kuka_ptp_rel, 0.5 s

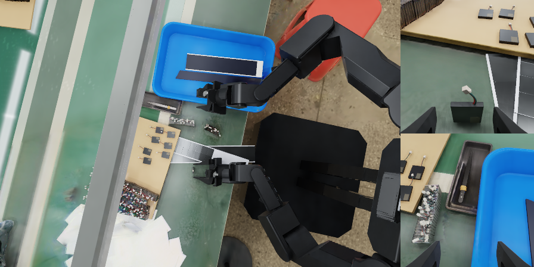R joints -42 37 65 -100 -54 -44 40, 521 -177 130, 73 13 -67, 17 -99 -1, 45. L joints 17 -4 -54 77 27 61 -10, 483 70 23, 91 18 -37, 19 -98 0, 44. Camera 481 -10 1133, 2 -5 -100, -98 -21 0

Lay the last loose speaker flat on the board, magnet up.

R: GRIP(45.2)
L: PTP_REL {A1 -0.09, A2 -0.06, A3 -0.04, A4 -0.18, A5 -0.15, A6 -0.38, A7 0.45}
L: GRIP(19.8)
